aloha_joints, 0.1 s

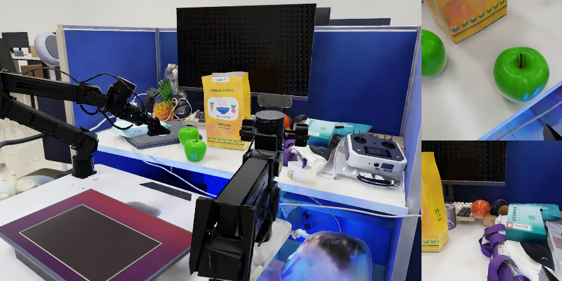R joints 13 3 2 7 -4 1, 234 -229 185, 95 29 11, 29 -96 -1, 88. L joints -40 30 19 -17 -13 0, 220 169 120, 79 -37 -49, -47 -88 -8, 88. Camera -593 -567 412, 80 53 -30, 55 -83 0
[-0.705, 0.530, 0.324, -0.305, -0.227, 0.002, 1.00, 0.231, 0.044, 0.042, 0.116, -0.063, 0.011, 1.00]

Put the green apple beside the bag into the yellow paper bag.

[-0.699, 0.624, 0.348, -0.272, -0.156, -0.008, 1.00, 0.231, 0.044, 0.042, 0.116, -0.063, 0.011, 1.00]
